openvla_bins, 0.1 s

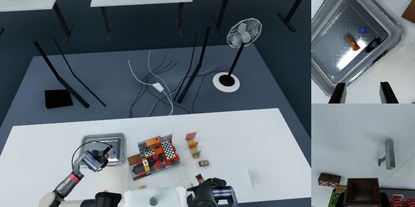R 318 537 1207, -15 25 96, -90 36 -23, 36. L -371 385 1272, -2 25 97, 76 63 -15, 45. Camera 1426, -2 -57 -82

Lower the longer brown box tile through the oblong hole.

123 125 129 131 124 132 0 128 128 128 128 128 128 245
